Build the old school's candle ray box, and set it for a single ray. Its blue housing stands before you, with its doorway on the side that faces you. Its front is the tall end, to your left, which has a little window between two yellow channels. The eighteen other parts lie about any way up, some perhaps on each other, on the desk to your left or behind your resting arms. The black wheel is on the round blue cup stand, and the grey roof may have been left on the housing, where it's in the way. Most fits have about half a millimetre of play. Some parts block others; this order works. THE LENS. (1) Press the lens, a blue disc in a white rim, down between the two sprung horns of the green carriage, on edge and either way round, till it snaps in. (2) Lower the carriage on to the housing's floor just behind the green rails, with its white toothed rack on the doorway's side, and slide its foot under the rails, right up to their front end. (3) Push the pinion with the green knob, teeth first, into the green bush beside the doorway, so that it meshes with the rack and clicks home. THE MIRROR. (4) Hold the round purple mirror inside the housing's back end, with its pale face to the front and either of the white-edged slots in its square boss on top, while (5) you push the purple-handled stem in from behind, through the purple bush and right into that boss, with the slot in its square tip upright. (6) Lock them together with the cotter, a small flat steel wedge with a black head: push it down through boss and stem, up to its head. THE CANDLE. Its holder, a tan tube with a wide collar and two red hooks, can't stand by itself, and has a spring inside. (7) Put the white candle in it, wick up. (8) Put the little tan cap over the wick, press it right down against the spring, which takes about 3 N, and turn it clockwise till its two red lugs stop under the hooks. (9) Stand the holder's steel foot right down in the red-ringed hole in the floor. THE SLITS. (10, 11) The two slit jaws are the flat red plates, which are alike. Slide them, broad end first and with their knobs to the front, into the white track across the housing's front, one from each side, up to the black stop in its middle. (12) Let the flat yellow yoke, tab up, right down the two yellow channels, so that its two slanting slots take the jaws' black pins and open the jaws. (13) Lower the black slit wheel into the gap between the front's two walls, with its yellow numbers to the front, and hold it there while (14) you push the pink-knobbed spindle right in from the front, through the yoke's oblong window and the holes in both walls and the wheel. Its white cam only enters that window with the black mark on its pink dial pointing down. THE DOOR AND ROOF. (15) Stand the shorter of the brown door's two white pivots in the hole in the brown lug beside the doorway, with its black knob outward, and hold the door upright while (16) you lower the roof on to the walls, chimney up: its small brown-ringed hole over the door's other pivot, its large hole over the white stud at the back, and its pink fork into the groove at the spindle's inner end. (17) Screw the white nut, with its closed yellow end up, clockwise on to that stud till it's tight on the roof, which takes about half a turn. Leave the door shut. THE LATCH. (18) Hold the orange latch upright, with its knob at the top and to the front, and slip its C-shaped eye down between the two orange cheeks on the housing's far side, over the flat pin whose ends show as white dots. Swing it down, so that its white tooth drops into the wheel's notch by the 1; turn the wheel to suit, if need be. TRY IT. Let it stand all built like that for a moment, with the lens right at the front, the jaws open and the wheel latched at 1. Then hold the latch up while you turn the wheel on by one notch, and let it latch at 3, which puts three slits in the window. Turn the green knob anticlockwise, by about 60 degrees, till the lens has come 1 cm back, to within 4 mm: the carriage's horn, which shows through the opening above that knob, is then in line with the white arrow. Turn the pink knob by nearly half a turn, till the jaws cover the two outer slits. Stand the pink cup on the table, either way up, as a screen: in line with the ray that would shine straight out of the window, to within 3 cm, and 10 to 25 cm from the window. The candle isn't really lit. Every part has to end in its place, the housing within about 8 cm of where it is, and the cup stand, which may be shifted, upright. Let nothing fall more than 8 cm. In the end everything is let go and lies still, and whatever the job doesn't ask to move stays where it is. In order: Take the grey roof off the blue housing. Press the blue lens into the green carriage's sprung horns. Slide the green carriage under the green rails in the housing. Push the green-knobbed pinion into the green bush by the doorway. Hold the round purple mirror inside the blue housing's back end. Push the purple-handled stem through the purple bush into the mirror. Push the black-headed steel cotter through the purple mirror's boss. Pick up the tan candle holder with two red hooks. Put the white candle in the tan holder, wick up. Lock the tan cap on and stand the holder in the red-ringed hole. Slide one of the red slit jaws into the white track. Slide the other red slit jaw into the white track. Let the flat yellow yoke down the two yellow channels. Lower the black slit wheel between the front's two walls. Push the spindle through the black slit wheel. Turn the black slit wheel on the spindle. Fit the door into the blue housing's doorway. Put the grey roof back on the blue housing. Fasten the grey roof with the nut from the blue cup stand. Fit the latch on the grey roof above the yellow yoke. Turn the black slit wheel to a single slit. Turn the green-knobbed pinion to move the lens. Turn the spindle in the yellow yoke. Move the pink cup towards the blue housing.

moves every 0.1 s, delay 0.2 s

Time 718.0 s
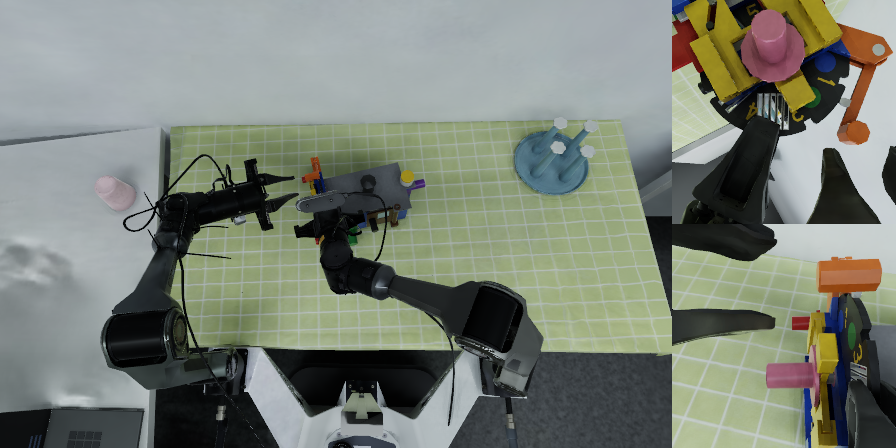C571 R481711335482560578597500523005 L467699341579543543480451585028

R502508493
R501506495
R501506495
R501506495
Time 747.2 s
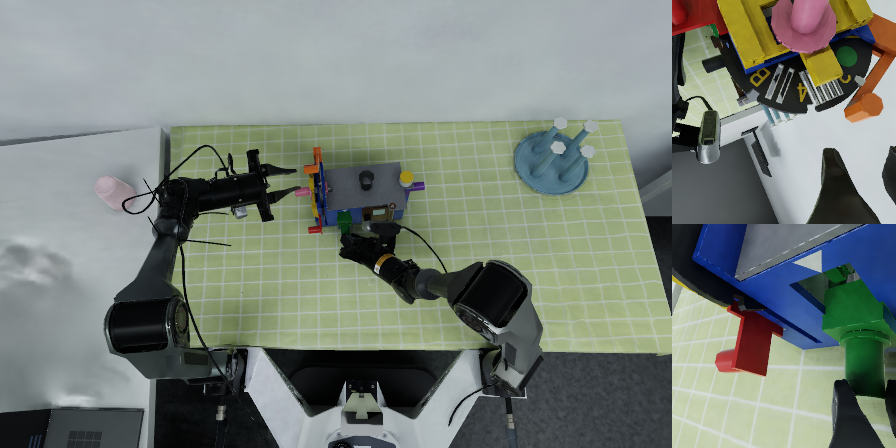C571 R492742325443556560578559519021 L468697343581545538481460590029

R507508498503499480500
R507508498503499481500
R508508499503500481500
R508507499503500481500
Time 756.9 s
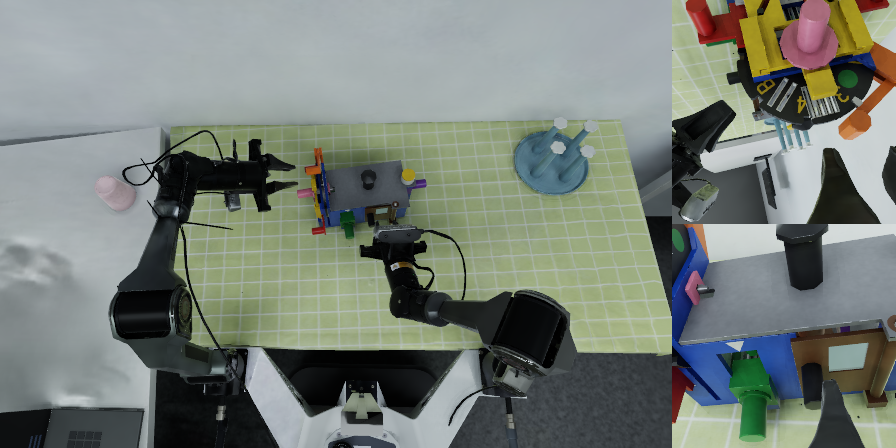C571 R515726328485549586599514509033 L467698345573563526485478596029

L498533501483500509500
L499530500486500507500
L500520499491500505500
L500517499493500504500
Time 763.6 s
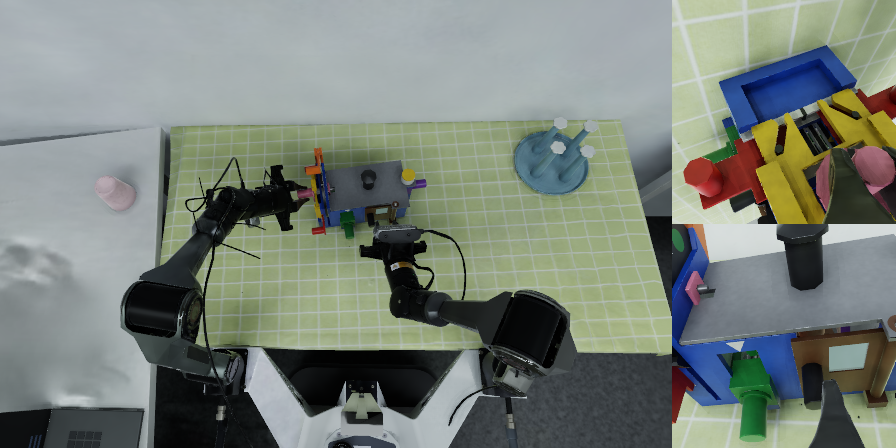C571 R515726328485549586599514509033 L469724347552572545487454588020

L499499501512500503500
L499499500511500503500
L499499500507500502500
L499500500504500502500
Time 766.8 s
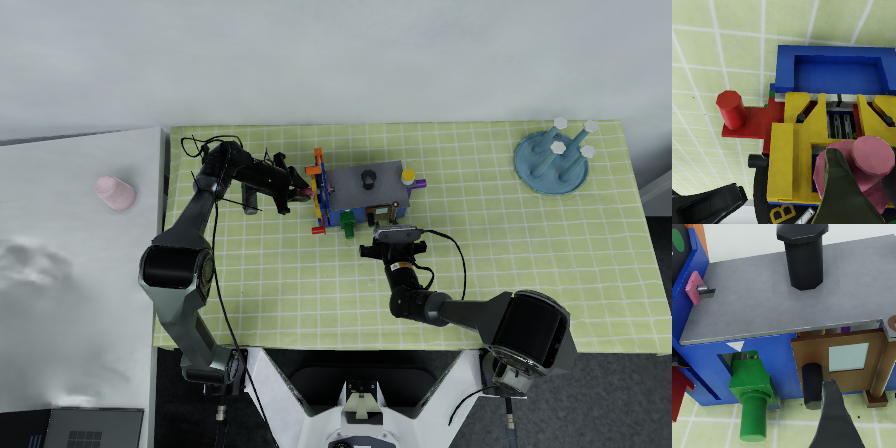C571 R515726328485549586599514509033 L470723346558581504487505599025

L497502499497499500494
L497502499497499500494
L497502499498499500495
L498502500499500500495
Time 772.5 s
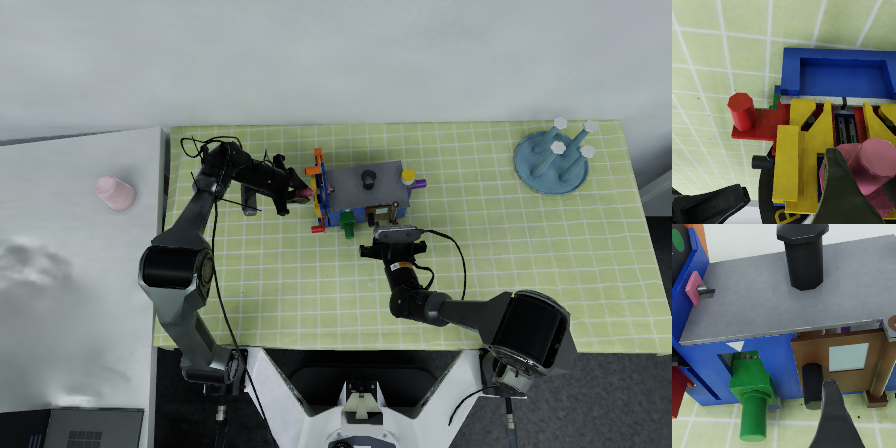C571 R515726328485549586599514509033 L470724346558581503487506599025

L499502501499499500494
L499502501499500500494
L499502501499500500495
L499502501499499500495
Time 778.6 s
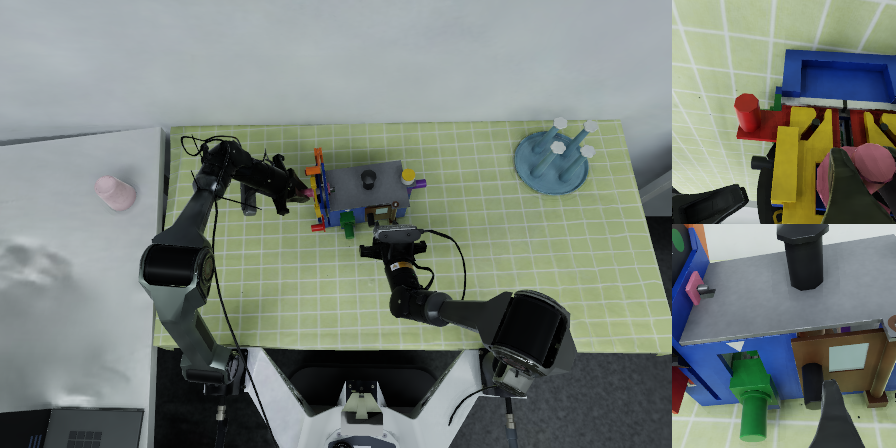C571 R515726328485549586599514510033 L469724346558582502486508599021

L500500501500500500495
L500501502507500501507
L500500502514499502500
L499501503519499503500
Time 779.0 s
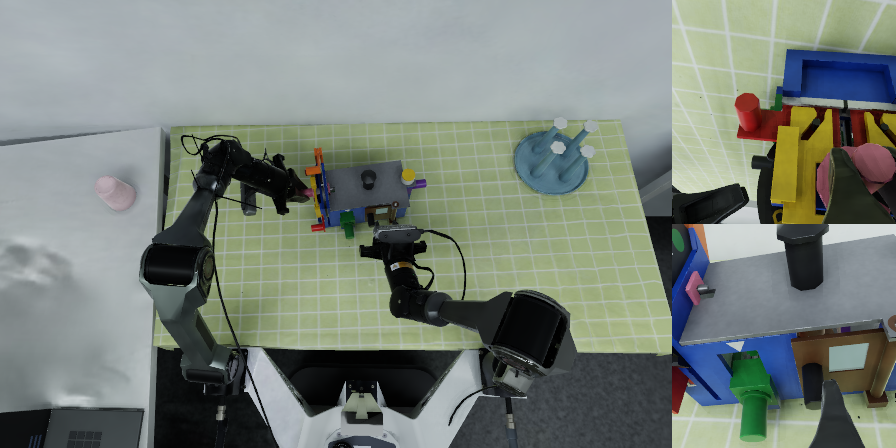C571 R515726328485549586599514510033 L469724346558582501486508599020

L498501503521500503500
L498500504521500503500
L498500504521499504500
L498500504522499504500
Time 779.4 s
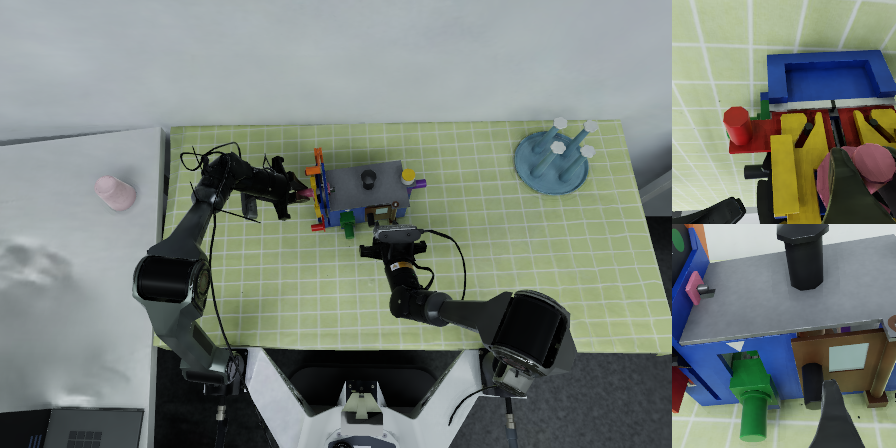C571 R515726328485549586599514510033 L469724346556581516486490599020

L497500504522499504500
L497500503521499504500
L497500503521499504500
L496500503519499504500
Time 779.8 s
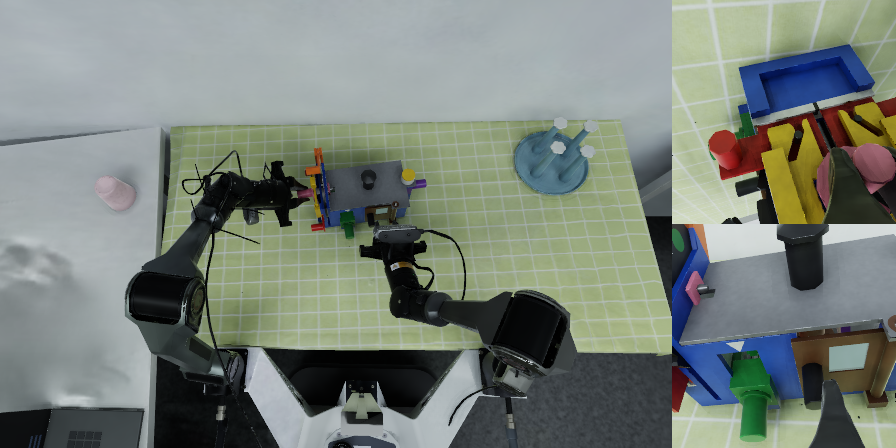C571 R515726328485549586599514510033 L469724346554577534487468594020

L496500503517499504500
L496499503515498504500
L496499503514498504500
L496499503513498504500
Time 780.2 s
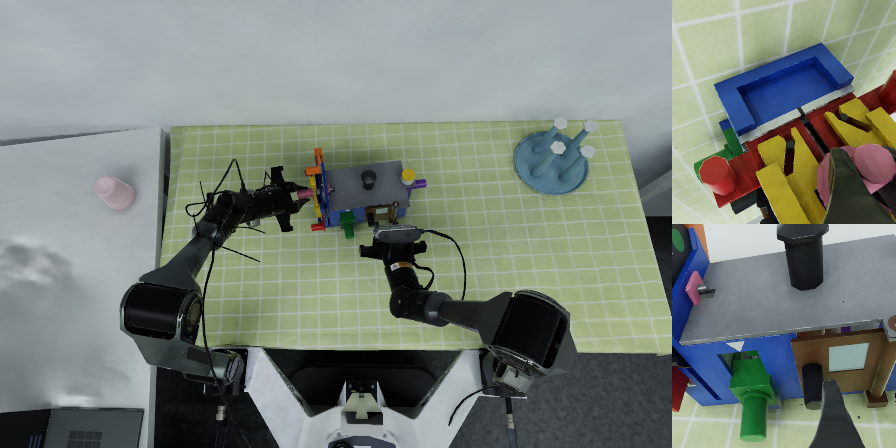C571 R515726328485549586599514510033 L469724347553570548488451586020

L496499502512498504500
L496499502508498503500
L496499502504498502500
L496500502502498502500
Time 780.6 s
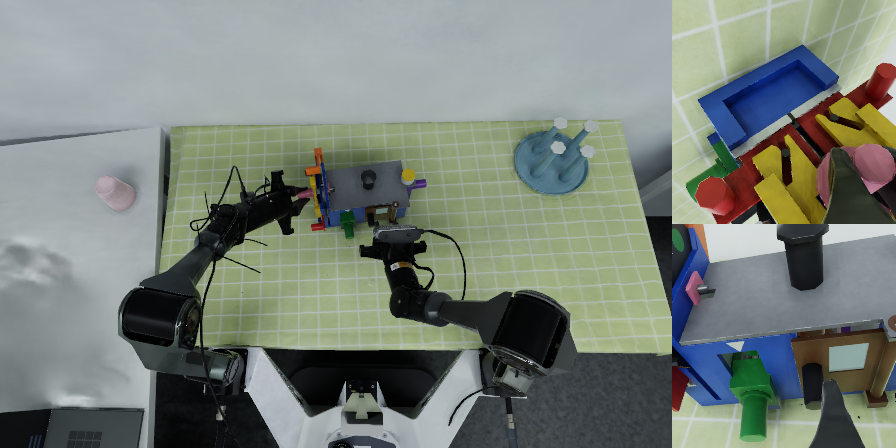C571 R515726328485549586599514510033 L469724347552564557489439579020

L495500502501498502500
L495500502501497502500
L497500501
L497500501
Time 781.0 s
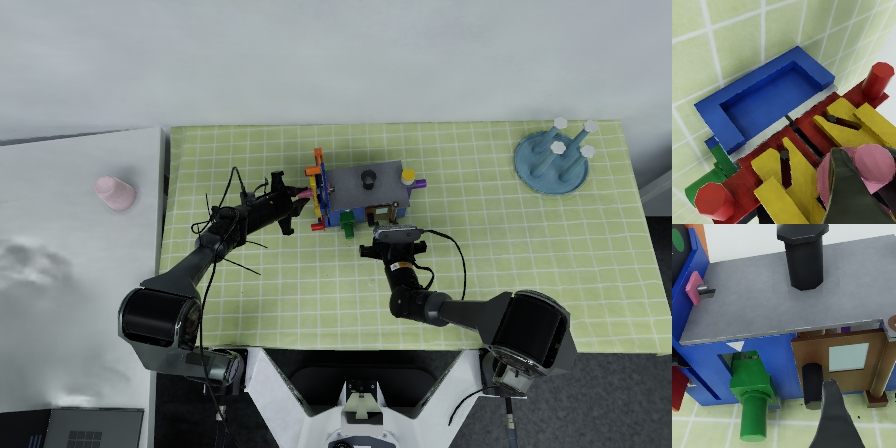C571 R515726328485549586599514510033 L469724347552563558489438577020

L497500501
hold
hold
hold
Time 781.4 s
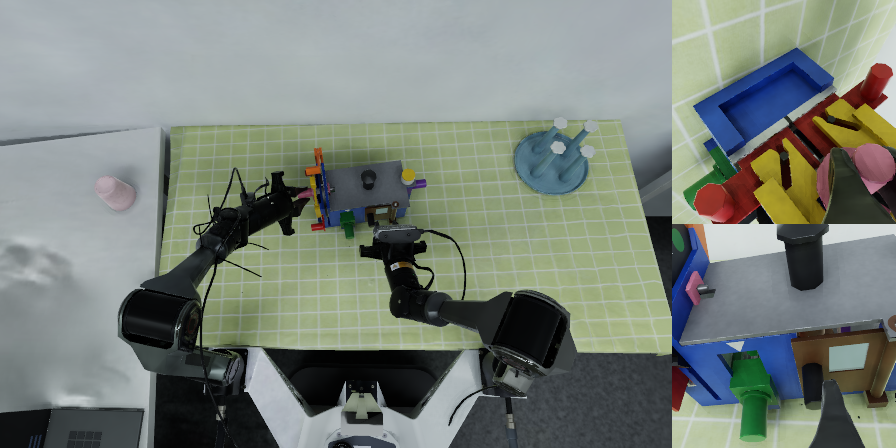C571 R515726328485549586599514510033 L469724347551563559489437577020

hold
L499500500
hold
L500500500500500500514
L500500500500500500510
hold
L505499498
L505499498
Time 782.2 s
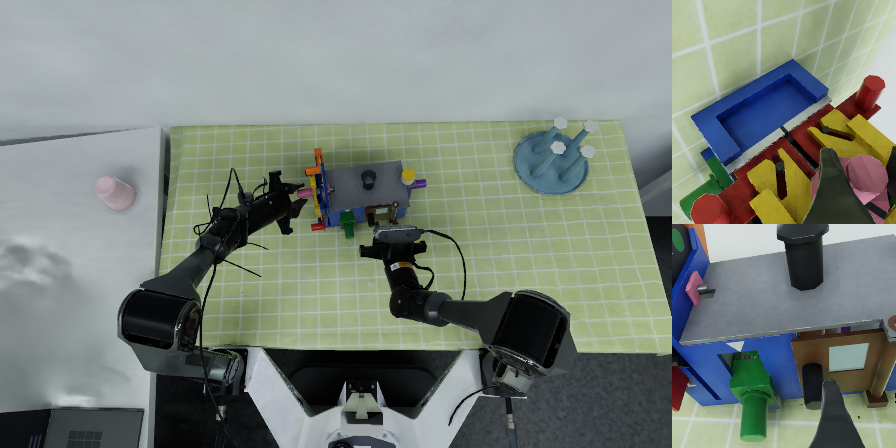C571 R515726328485549586599514510033 L467724348548564560488437577031

L505499498
L502496495
L498493492
L492487486
L486484481
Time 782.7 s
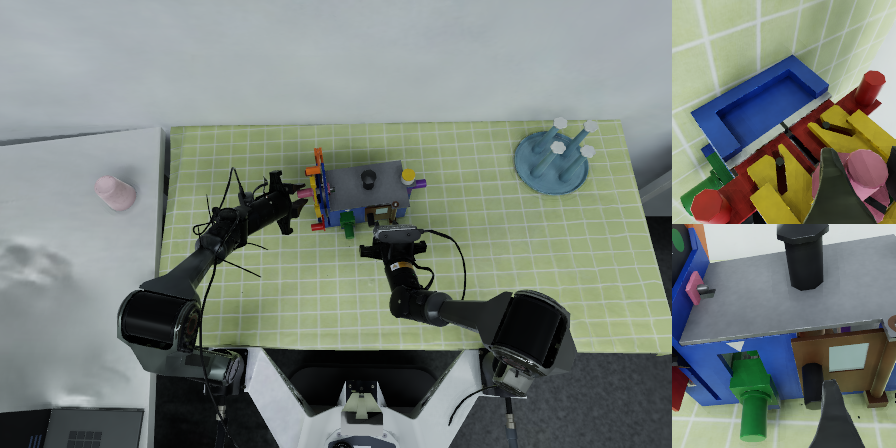C571 R515726328485549586599514510033 L468723348549563560489436576031

L489490485
L495497491
L499502496
L499502498
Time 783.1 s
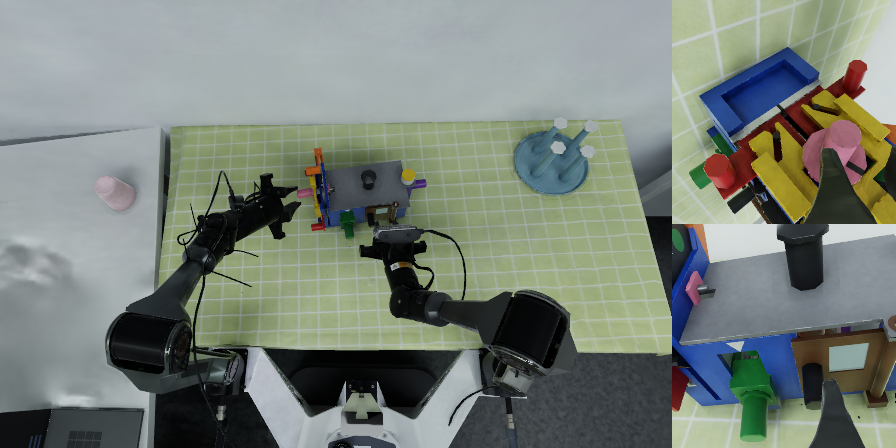C571 R515726328485549586599514510033 L464718343550562560488436576031

L499502498
L499502498
L500501499
L500501499
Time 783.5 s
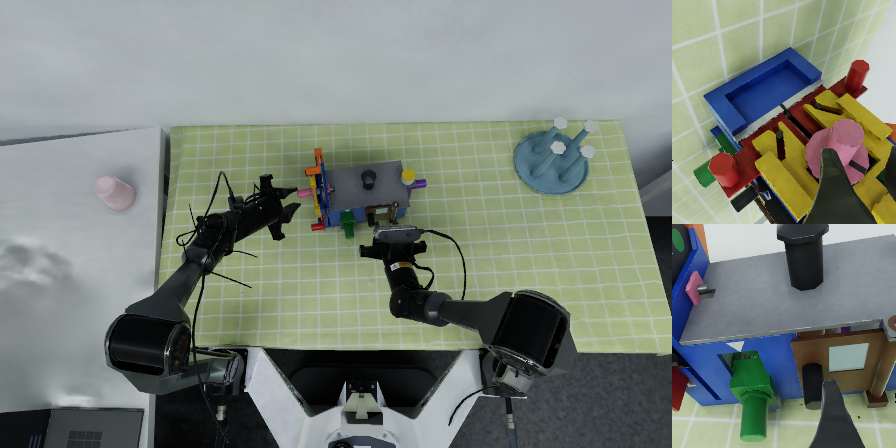C571 R515726328485549586599514510033 L464718343550563560489437576031

hold
hold
hold
hold
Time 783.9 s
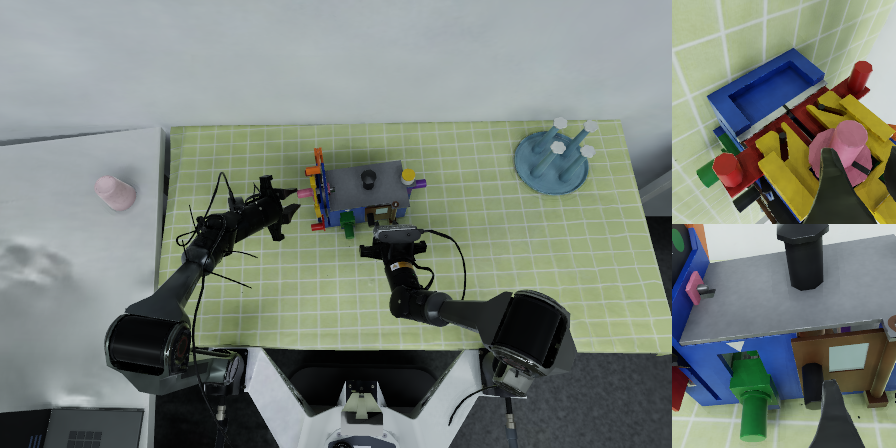C571 R515726328485549586599514510033 L464719343550563559489437577031

L486500504497496497500
L471500508495493494500
L474500508495493495500
L472499509495493495500
L468500509494492494500
L462500509494491492500
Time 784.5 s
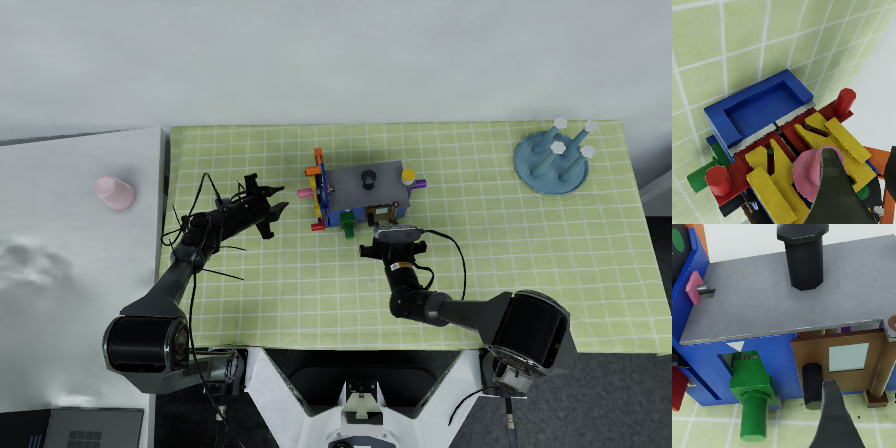C571 R515726328485549586599514510033 L456719344549564560480441578031

L459500508494490492511
L459500507494490492511
L460500506493490493506
L459500504493490493508
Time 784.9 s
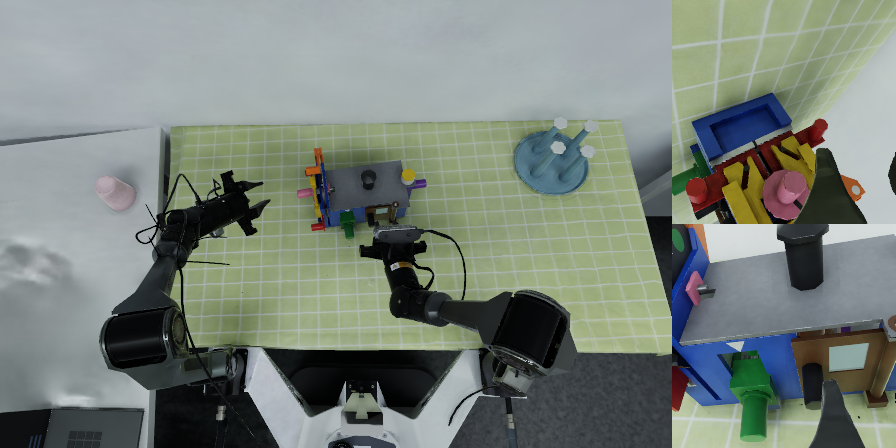C571 R515726328485549586599514510033 L444718346547564561467449579038

L458499502494490493508
L459499502494490493500
L458499501495490493508
L458499501495489493508
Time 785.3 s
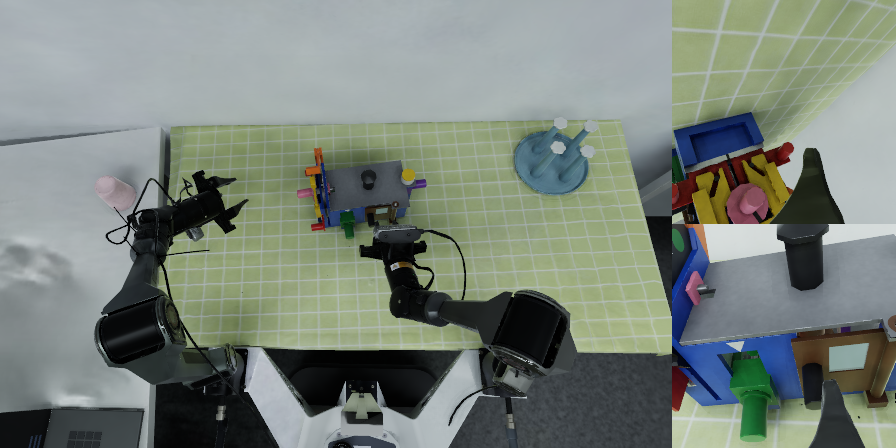C571 R515726328485549586599514510033 L430718347544565562453458578049

L458499500496490494500
L458498501496490495508
L457497501497490495508
L458497501497489495500
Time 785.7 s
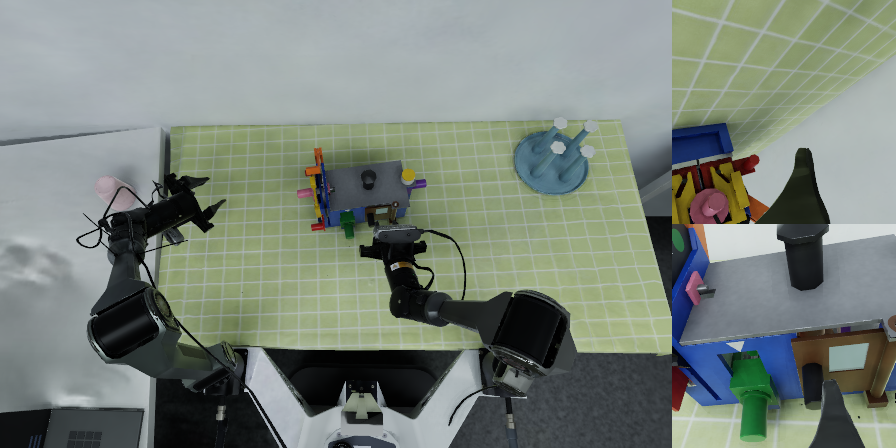C571 R515726328485549586599514510033 L416717347541565564441466573058

L457497501497489495508
L456498502497489495508
L457499502498489496500
L457501502497488495508
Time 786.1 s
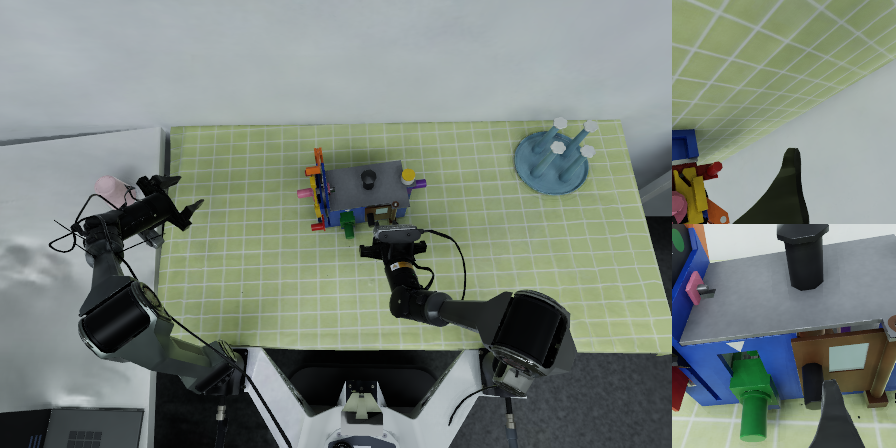C571 R515726328485549586599514510033 L401716347536565567430471566070

L456502503497488495508
L457503503497488495500
L457504503497487495500
L456506502496487494500
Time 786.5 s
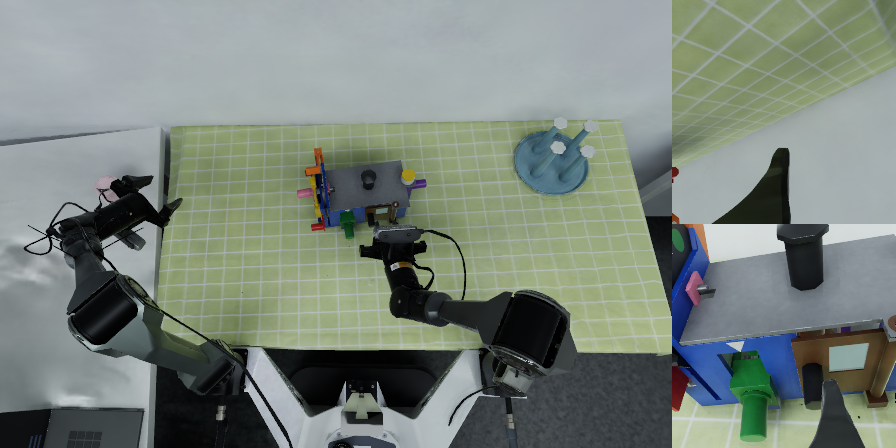C571 R515726328485549586599514510033 L387716348530566569421477556079

L457506502496487494500
L456508502496487494500
L456509502497486493500
L457510502497486493500
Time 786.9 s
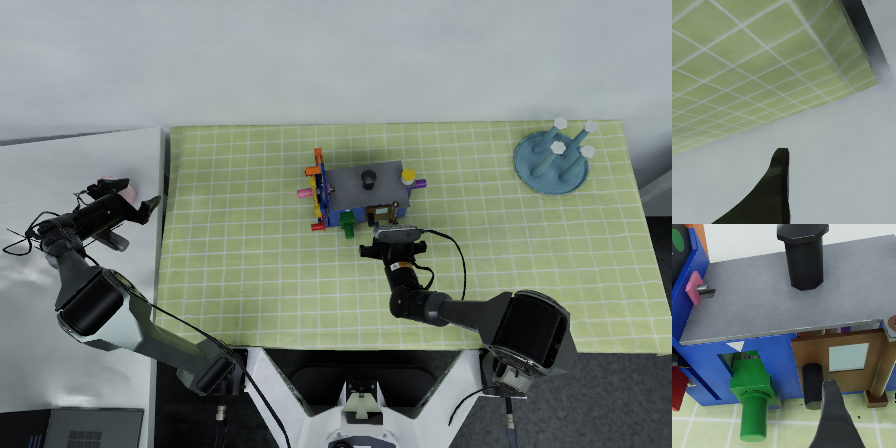C571 R515726328485549586599514510033 L373718348523567570412484545079

L457511501497485493500
L459512501497486494500
L463511501497487495500
L472509501498490496500
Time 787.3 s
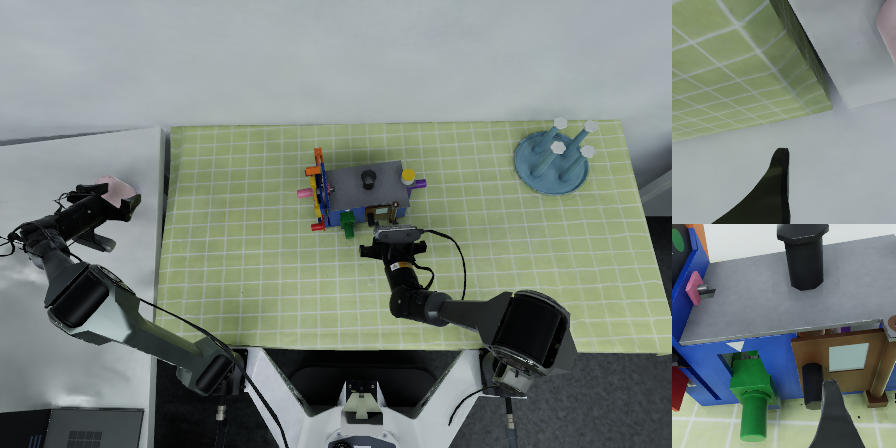C571 R515726328485549586599514510033 L359721349517568571405492531079

L476508501499492497500
L478507502499493498500
L479507502499493498500
L481506501499493499500
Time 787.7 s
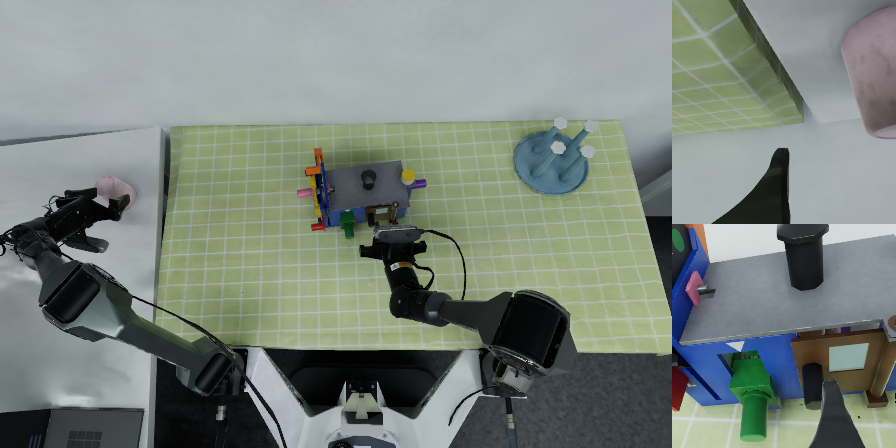C571 R515726328485549586599514510033 L351724349514570571402498521079

L483505501499494499500
L484504501500495500500
L484504501500495500500
L485504501500495500500
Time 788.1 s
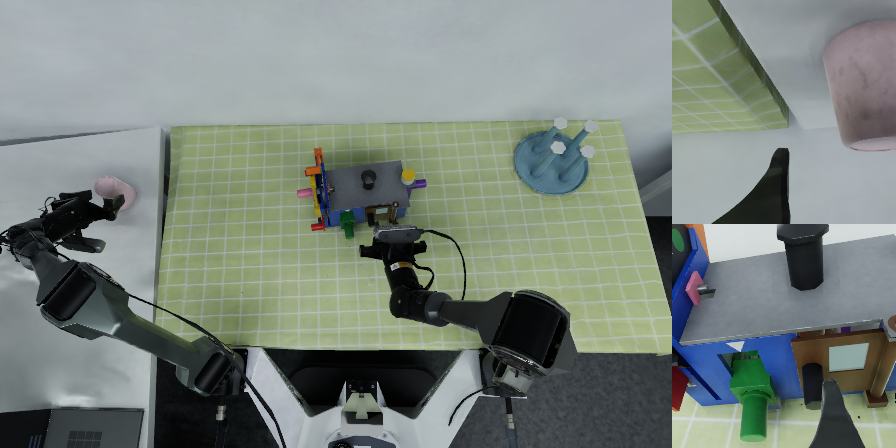C571 R515726328485549586599514510033 L347726349512570570401501516079

L485504502500495500500
L488503502500496500500
L491502501500497501500
L493501501
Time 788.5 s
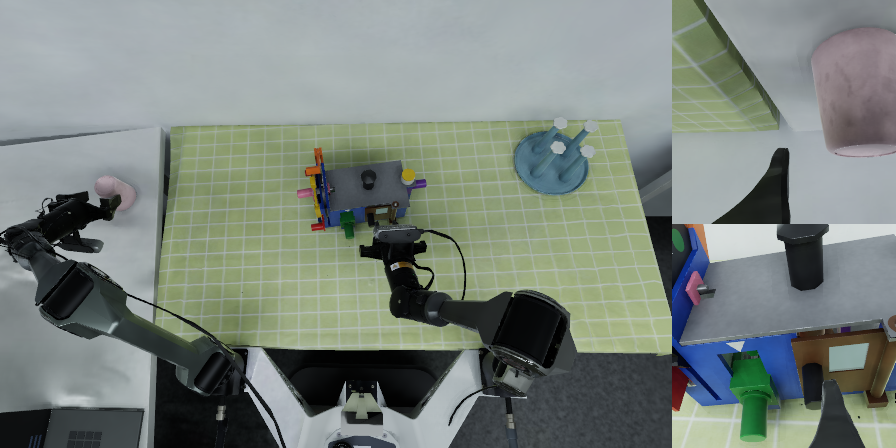C571 R515726328485549586599514510033 L345727349511570570401502513079

L493501501
L493501501
L493501501
L494501501
L496501501
hold
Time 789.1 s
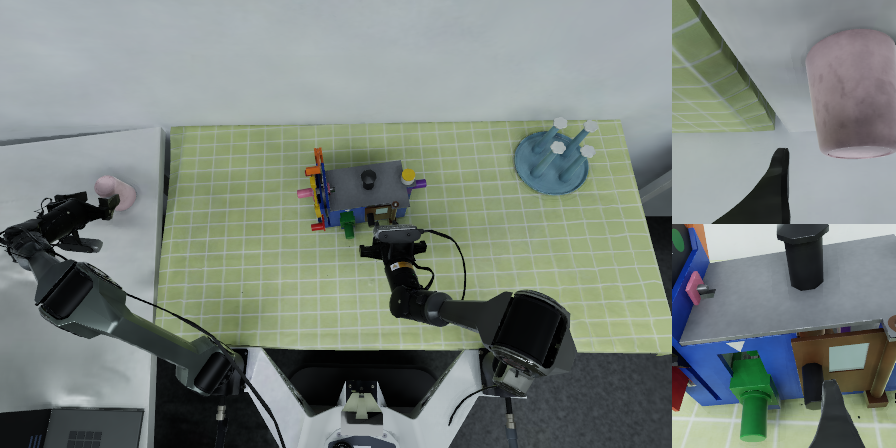C571 R515726328485549586599514510033 L343727349510570571401502512079

hold
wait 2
L500506509
L499511516500502500500
L500511515
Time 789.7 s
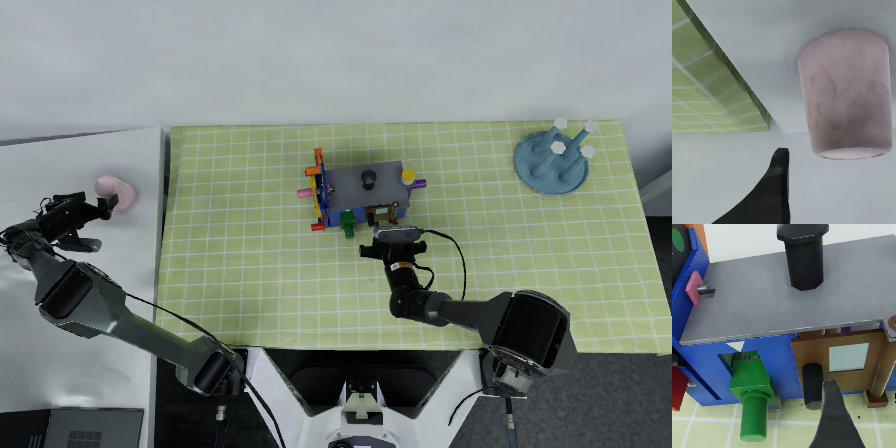C571 R515726328485549586599514510033 L342728349508570571401501510079

L502511516
L502510516
L501509516500502501500
L502507513
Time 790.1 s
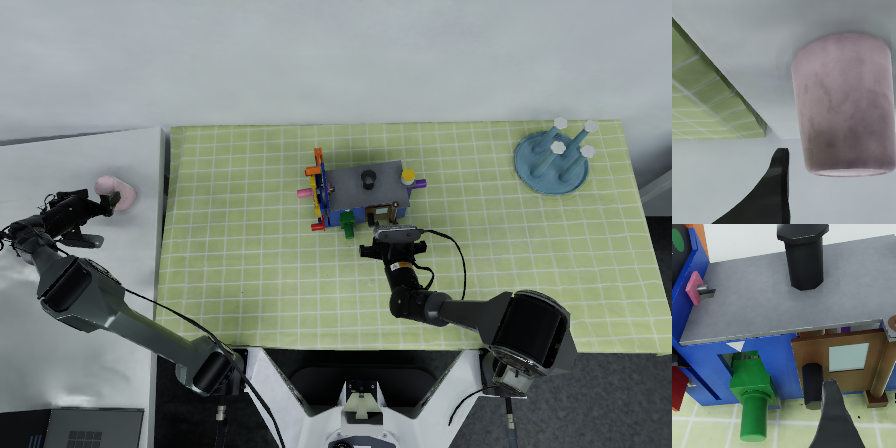C571 R515726328485549586599514510033 L341732353509571570401501511079

L503506511
L503505509
L503505509
L503505508
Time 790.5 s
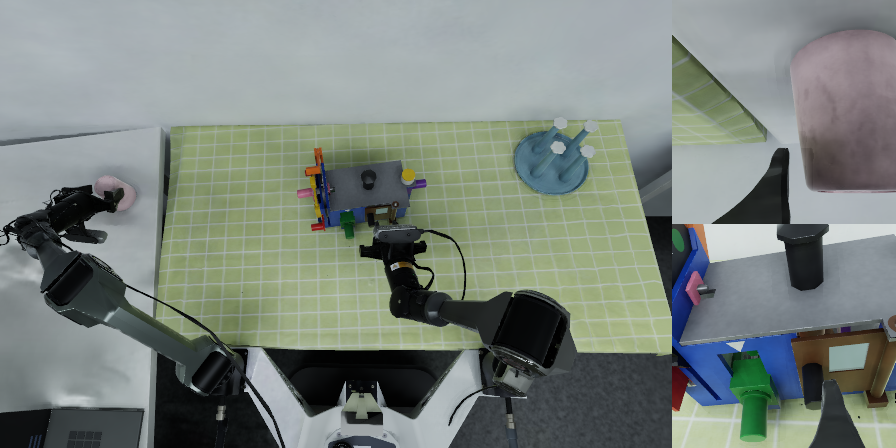C571 R515726328485549586599514510033 L341735357510571570401501513079

L504505508
L504505509
L504503507
L503501505
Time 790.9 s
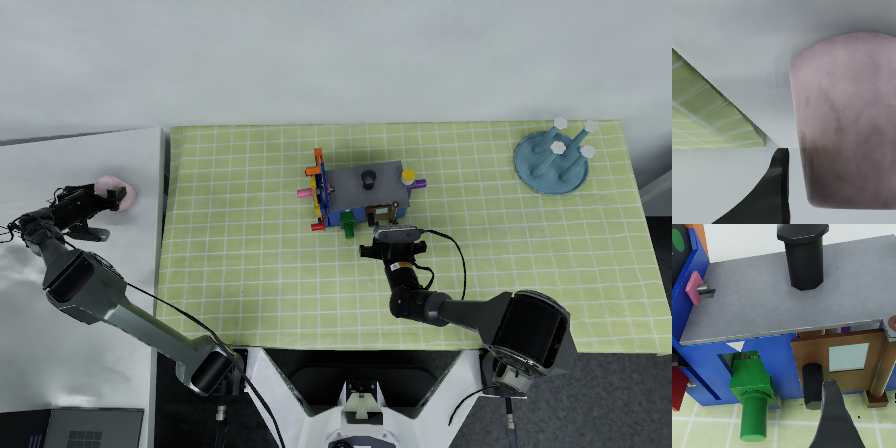C571 R515726328485549586599514510033 L341737358510571570401501513079

L503499504
L503498504
L503499503
L502499503
L502499503
L502499502
L501499502
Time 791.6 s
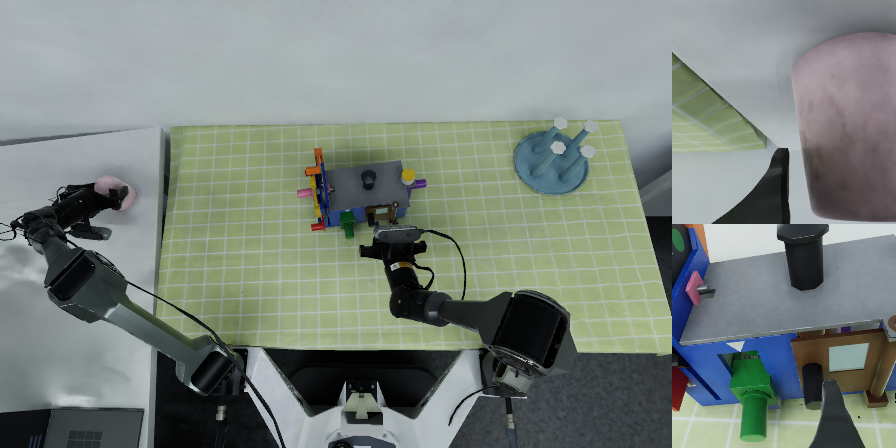C571 R515726328485549586599514510032 L342737360510571570401501513079

hold
hold
hold
hold
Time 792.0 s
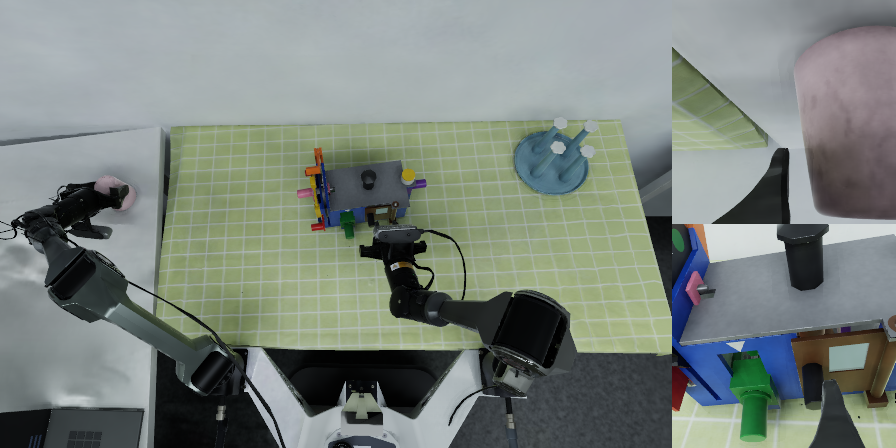C571 R515726328485549586599514510032 L342737360510571570401501513079

L500500500500500500469
L500500499500500500469
L500500499500500500484
L500500500500500500486
L500500500500500500486
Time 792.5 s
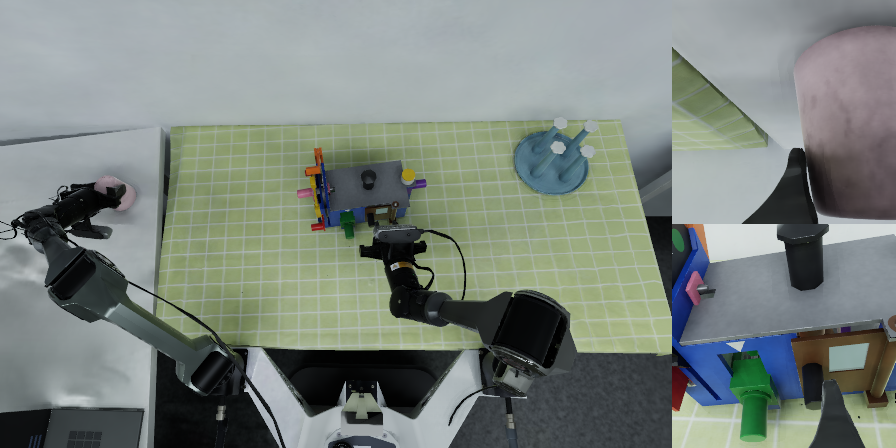C571 R515726328485549586599514510032 L342737360510571570401501513063

L500500500500500500486
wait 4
L500490499
L500480498
L508468499500501499490
L517459499500504499490
L531467498500506499490
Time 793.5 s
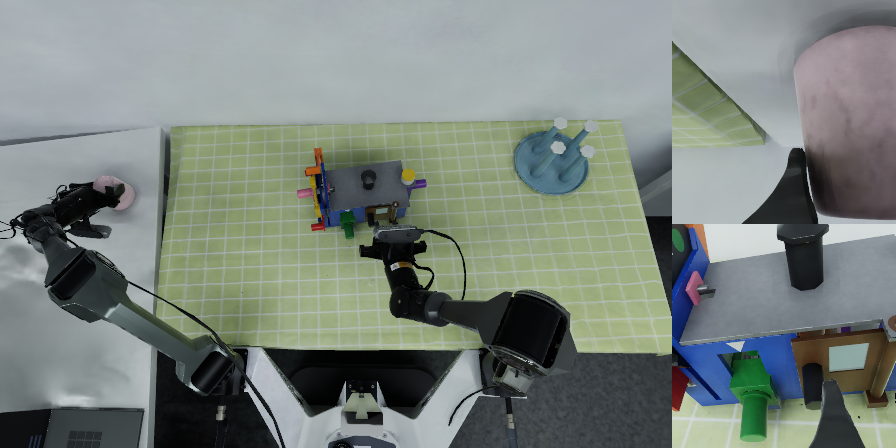C571 R515726328485549586599514510032 L342735360509571570401501512063

L541478496500507499490
L547489495499508498490
L549498493498509498490
L547501492499508499490
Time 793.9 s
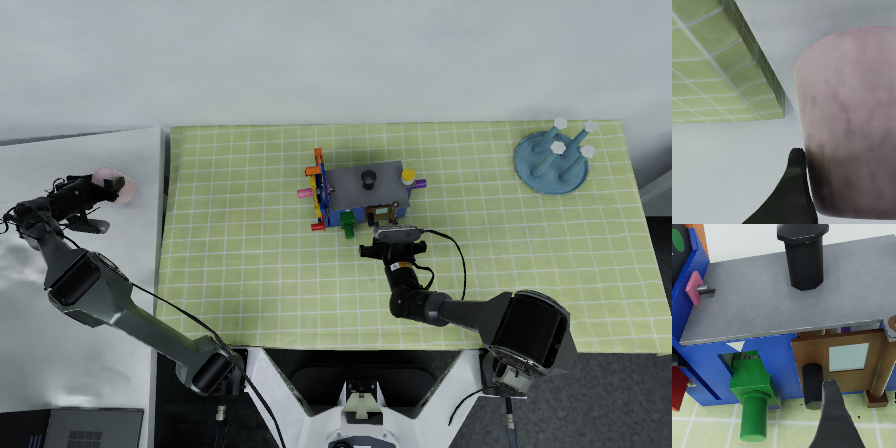C571 R515726328485549586599514510032 L350725360513570570401502516063

L546502491499508499490
L531501494500505500490
L530500494500505500490
L535501493500506501490
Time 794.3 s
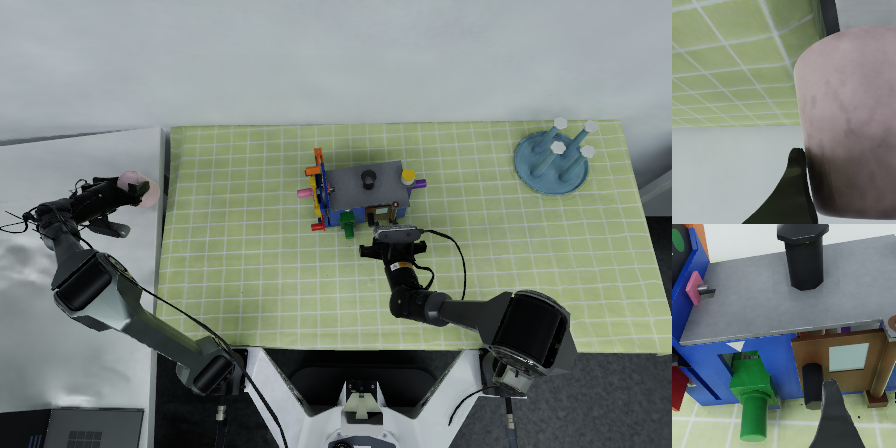C571 R515726328485549586599514510032 L366726357522571567403506525063

L541502491500507501490
L531501493500505501490
L532500493500506501490
L535500492500506501490
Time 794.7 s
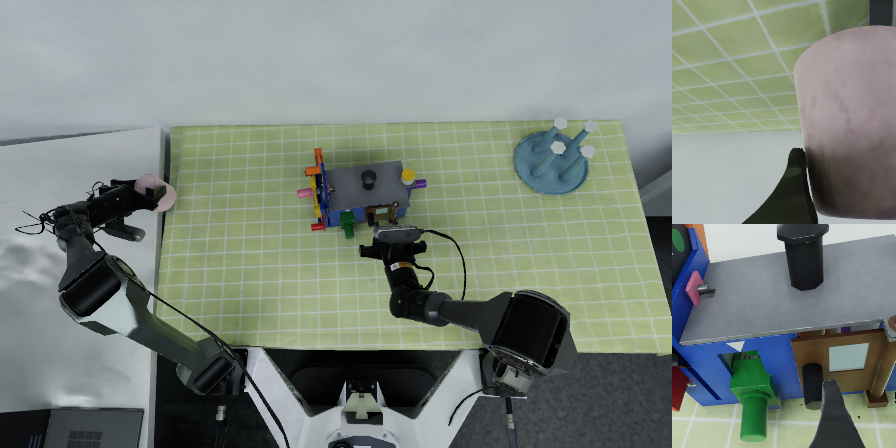C571 R515726328485549586599514510032 L377727355525572565405506530063

L541501490499507502490
L531501493500506501490
L531500493500506502490
L535500492500507502490
